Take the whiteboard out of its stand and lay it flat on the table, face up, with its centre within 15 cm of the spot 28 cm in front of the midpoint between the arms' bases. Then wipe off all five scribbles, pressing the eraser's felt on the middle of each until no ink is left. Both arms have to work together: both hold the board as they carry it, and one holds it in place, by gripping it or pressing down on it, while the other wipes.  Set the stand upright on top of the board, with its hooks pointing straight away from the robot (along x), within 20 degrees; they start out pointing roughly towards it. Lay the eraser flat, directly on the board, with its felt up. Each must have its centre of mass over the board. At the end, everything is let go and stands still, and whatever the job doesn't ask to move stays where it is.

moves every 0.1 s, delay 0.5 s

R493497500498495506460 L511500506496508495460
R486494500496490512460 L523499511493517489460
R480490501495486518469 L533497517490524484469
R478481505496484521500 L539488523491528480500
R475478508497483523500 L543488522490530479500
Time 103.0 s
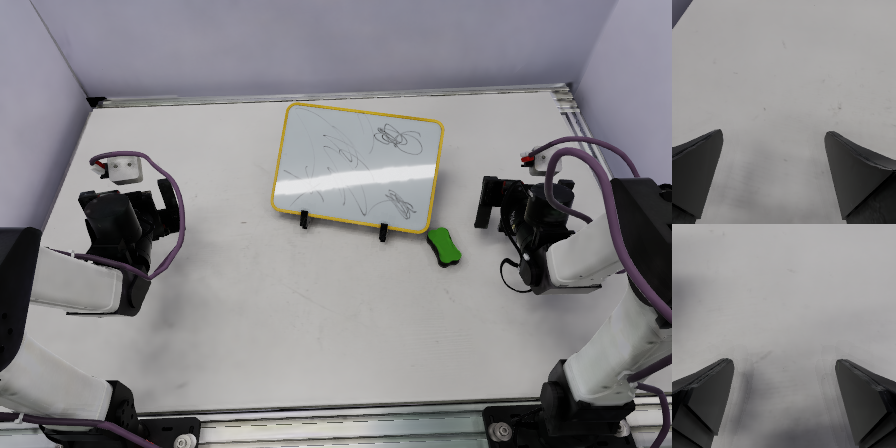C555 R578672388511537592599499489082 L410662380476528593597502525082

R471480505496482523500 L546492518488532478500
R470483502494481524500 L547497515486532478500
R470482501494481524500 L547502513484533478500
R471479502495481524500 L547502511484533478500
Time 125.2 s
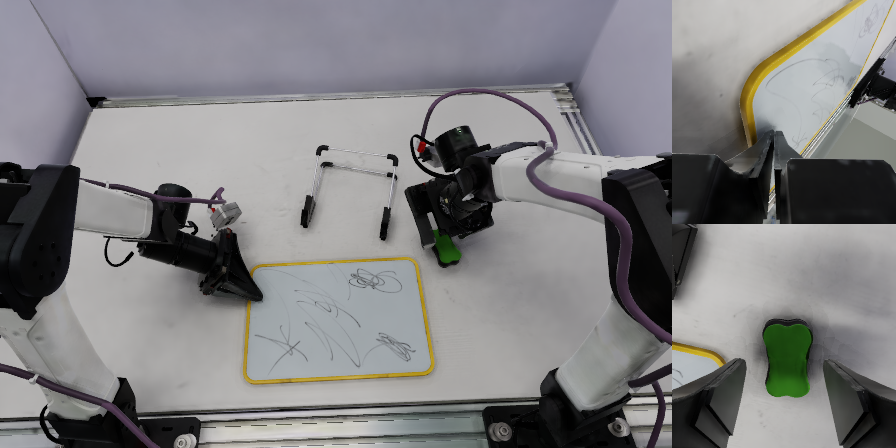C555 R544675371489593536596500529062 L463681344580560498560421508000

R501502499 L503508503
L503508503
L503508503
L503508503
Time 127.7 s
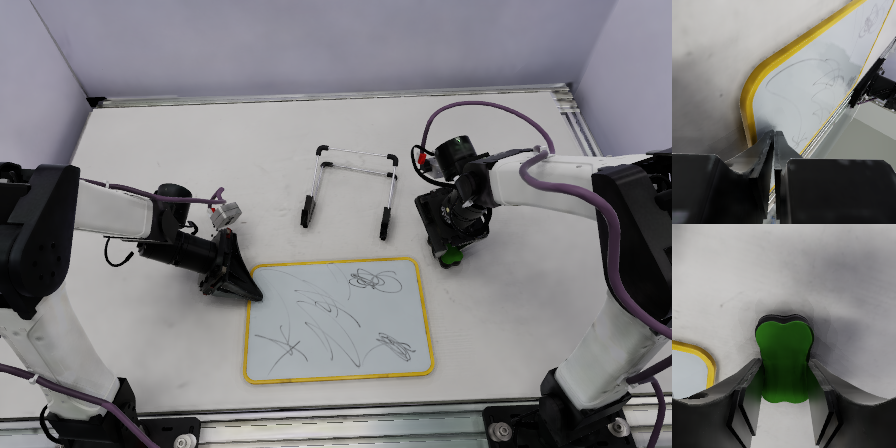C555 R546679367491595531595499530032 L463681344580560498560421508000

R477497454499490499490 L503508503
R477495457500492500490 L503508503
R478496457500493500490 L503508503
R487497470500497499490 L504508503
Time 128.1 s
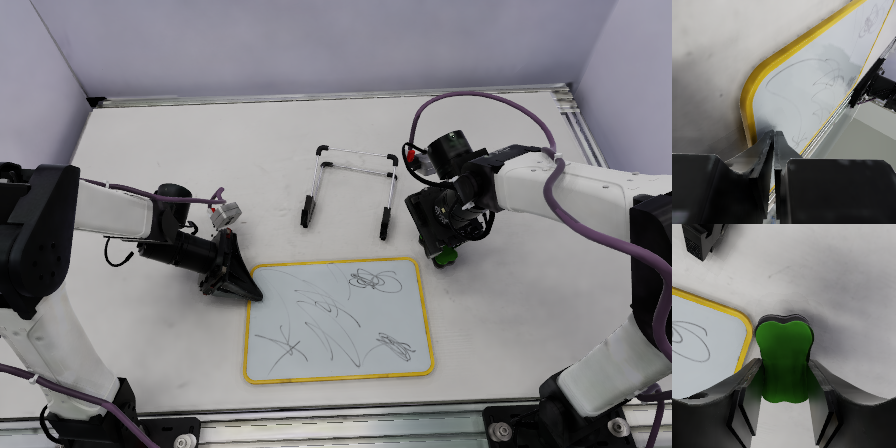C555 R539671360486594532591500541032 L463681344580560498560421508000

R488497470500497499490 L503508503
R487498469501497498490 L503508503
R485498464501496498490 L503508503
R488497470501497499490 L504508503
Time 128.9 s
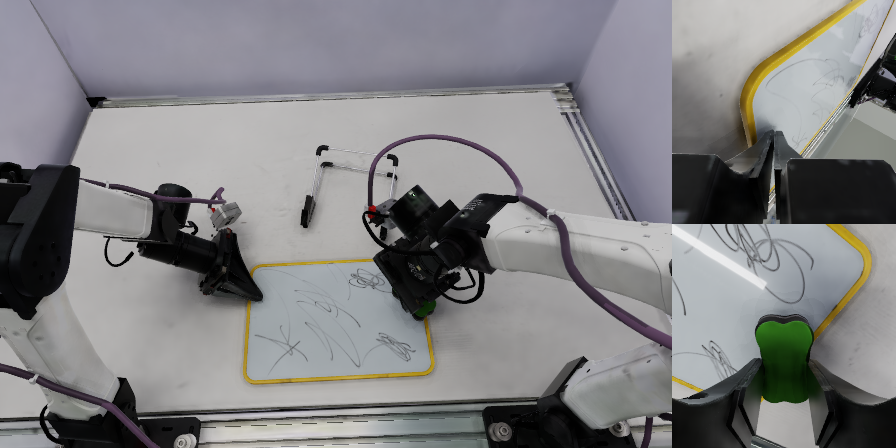C555 R525672335479594526580501561032 L463681344580560498560421508000

R498498486501500499490 L503508503
R501497490 L504508503
R501496491 L504508503
R501496492502501499490 L503508503
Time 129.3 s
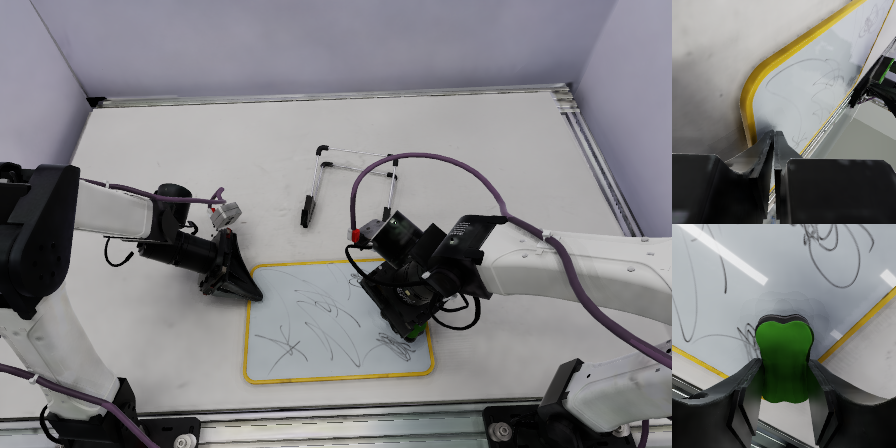C555 R521672329478594525577501564032 L463681344580560498560421508000

R500496491 L503508503
R500497490502500498490 L503508503
R501497492 L504508503
R503497495 L503508503
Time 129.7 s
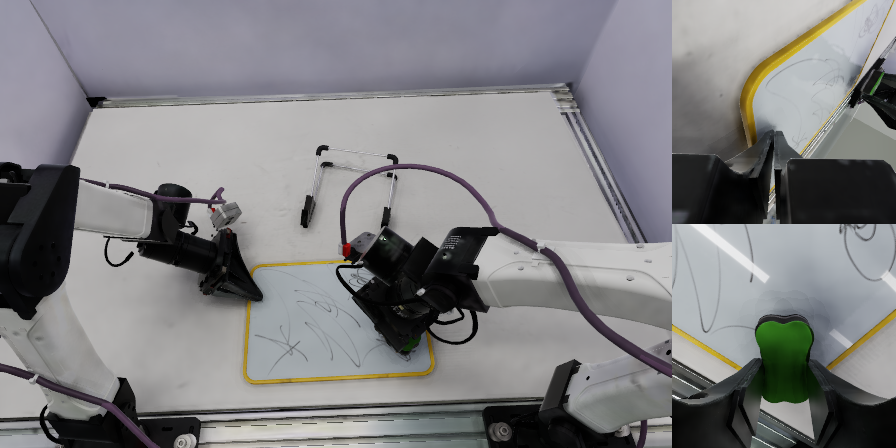C555 R519672325477594524575502566032 L463681344580560498560421508000

R505497498502502498490 L503508503
R506497499502502498490 L503508503
R505497499 L503508503
R505497499 L503508503
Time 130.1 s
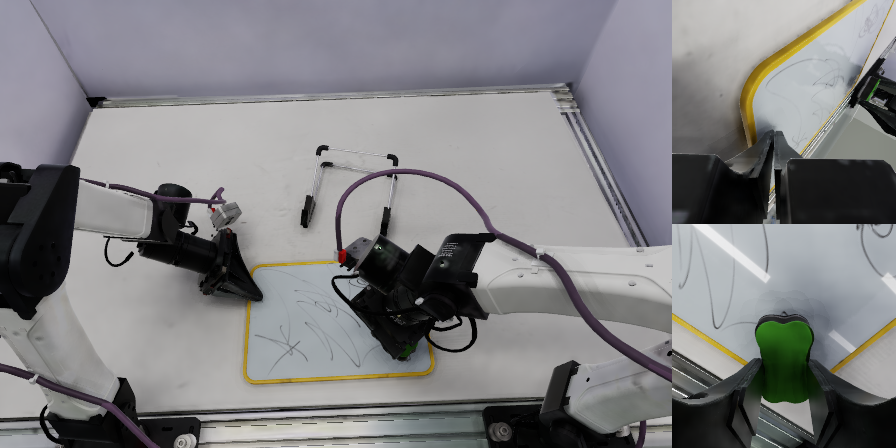C555 R517672322476594524574502567032 L463681344580560498560421508000

R503498499 L503508503
R502499499 L504508503
L503508503
L503508503
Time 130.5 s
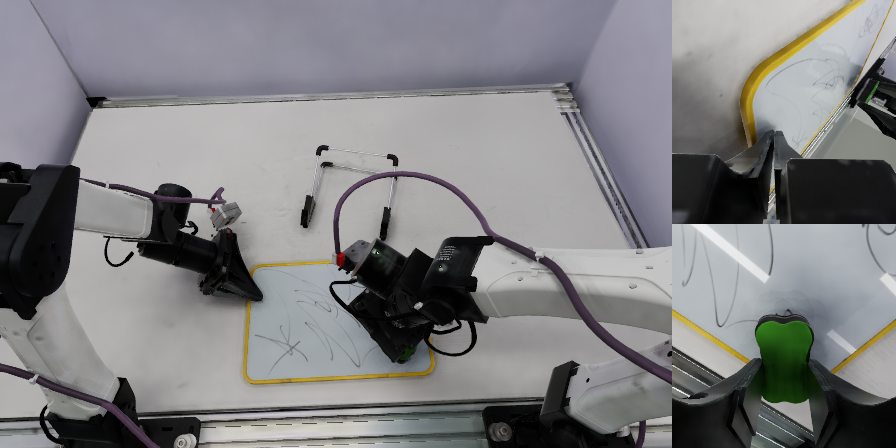C555 R517672322477594525574500567032 L463681344580560498560421508000

L504508503
L503508503
L503508503
L503508503
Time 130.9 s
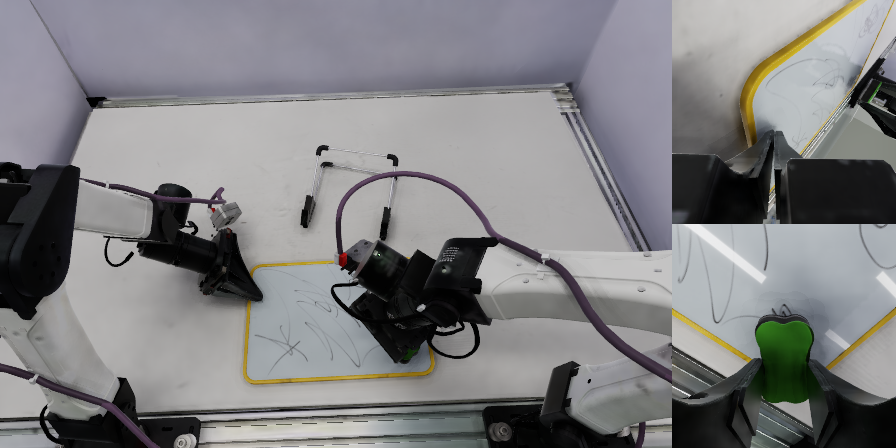C555 R518671321478594526575499566032 L463681344580560498560421508000

R499510501 L504508503
R498520501 L503508503
R497524502 L503508503
R493523504 L503508503
R483517508 L503508503
R475511512501500503490 L504508503
R466507515501500503490 L503508503
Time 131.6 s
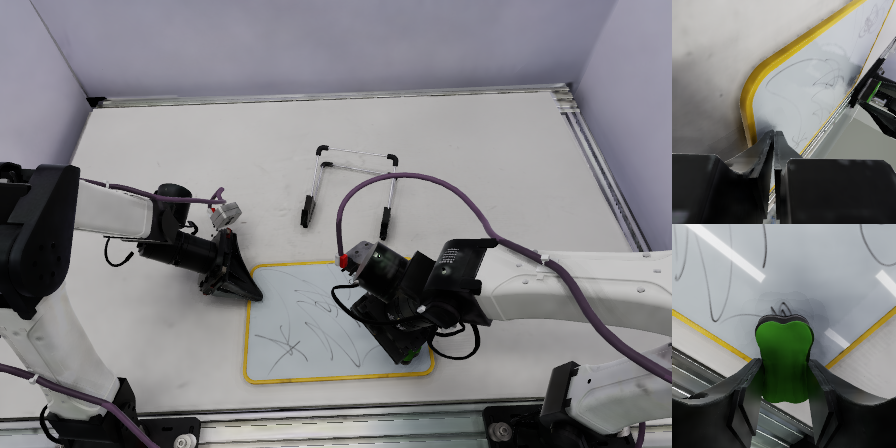C555 R519673321479594525575499566032 L463681344580560498560421508000

R458504519501500504490 L503508503
R454504520501500504490 L503508503
R453504520501500503490 L503508503
R453504519501500503490 L503508503
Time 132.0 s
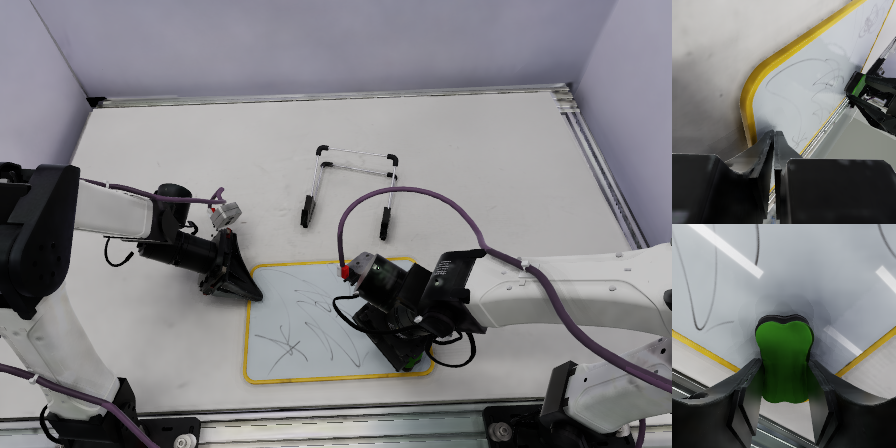C555 R519679321481595524575498566032 L463681344580560498560421508000

R454504518501500503490 L503508503
R461504516501501503490 L503508503
R467505514 L503508503
R471505509 L503508503
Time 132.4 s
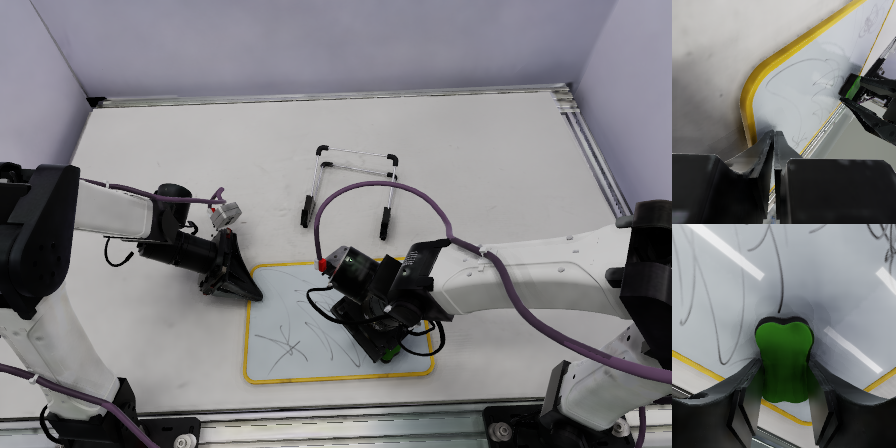C555 R509679325481595524575498566032 L463681344580560498560421508000

R471505506 L503508503
R467505498 L504508503
R463505492 L503508503
R461505487 L503508503
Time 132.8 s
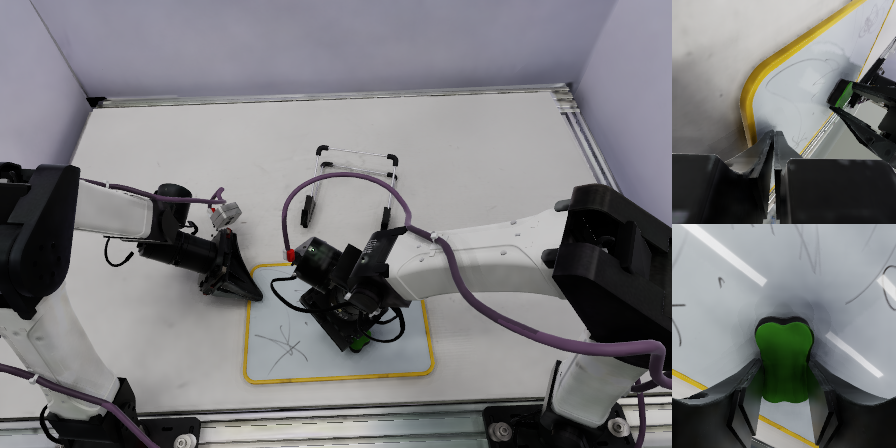C555 R499679328480595525575499567032 L463681344580560498560421508000

R461505485 L503508503
R463506484 L503508503
R465506485 L504508503
R471507487 L503508503
